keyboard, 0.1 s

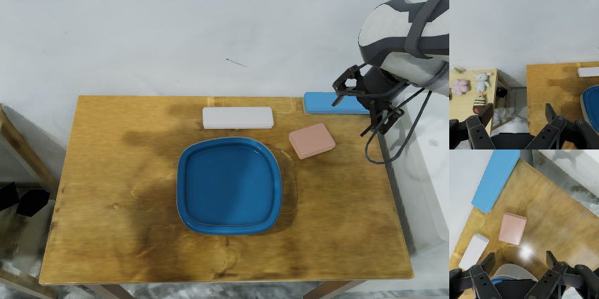R 311 685 468, -21 98 -4, 62 11 -78, 87. L -363 443 338, -3 86 51, 100 3 0, 88. Camera 852, 4 87 49, 100 -5 0

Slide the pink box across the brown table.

R> a2 f11 w5 k2 e3 j1
